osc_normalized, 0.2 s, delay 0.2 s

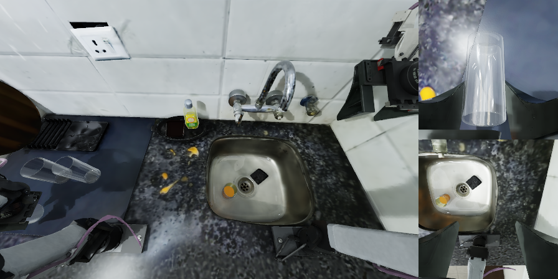R 274 -356 297, 43 0 -90, 0 -100 0, 87. L 53 593 47, -27 71 -65, 96 26 -11, 54. Camera 53 2 543, 51 1 -86, 1 -100 0

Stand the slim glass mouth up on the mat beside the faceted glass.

[0.000, 0.000, 0.000, 0.000, 0.000, 0.000, -1.00, 0.049, 0.041, 0.019, -0.185, -0.083, 0.123, 0.69]
